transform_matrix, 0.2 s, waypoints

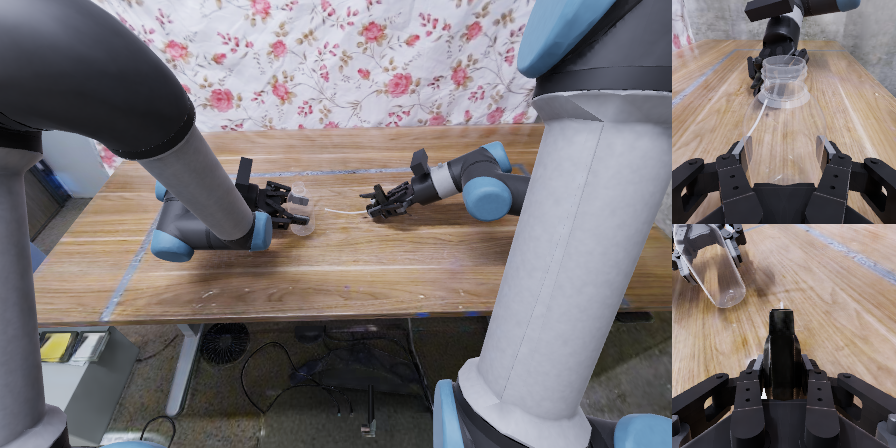R 566 -68 34, 15 81 -57, 92 -32 -21, 30. L 529 116 70, 4 -94 -34, -100 -4 0, 56. Camera -13 53 575, 70 -2 -72, -4 -100 -1
right matrix: 0.355 0.923 0.145 0.566 0.496 -0.318 0.808 -0.068 0.792 -0.215 -0.571 0.034; gripper: 0.030
left matrix: 0.017 -0.999 0.040 0.529 -0.345 -0.043 -0.938 0.116 0.939 0.002 -0.345 0.070; gripper: 0.056

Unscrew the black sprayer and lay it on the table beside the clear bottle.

right matrix: 0.357 0.923 0.144 0.565 0.496 -0.318 0.808 -0.067 0.792 -0.217 -0.571 0.032; gripper: 0.000
left matrix: 0.017 -0.999 0.039 0.533 -0.343 -0.042 -0.938 0.117 0.939 0.003 -0.343 0.069; gripper: 0.016
